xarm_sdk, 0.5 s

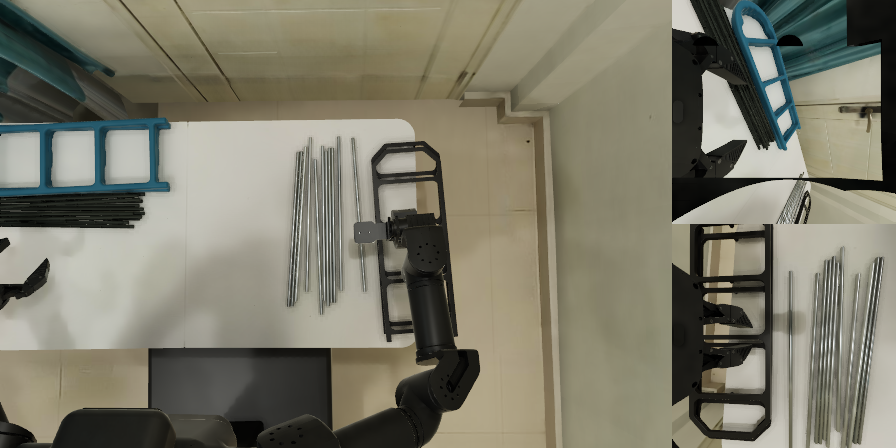R 419 -468 36, 0 0 -100, 100 7 0, 35. L 381 426 130, 74 -38 -55, -46 -89 0, 105. Camera 319 -307 1434, 9 0 -100, -1 -100 0
right.set_servo_cartesian([419.3, -467.6, 36.4, -180.0, -0.1, 94.0])
right.set_gripper_position(277)
left.set_servo_cartesian([380.6, 425.6, 130.0, 179.6, -56.5, -26.8])
left.set_gripper_position(825)

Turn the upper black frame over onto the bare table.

right.set_servo_cartesian([420.2, -467.2, 29.0, -179.9, -0.2, 94.0])
right.set_gripper_position(0)
left.set_servo_cartesian([387.8, 366.5, 150.7, 174.6, -61.6, -32.4])
left.set_gripper_position(701)
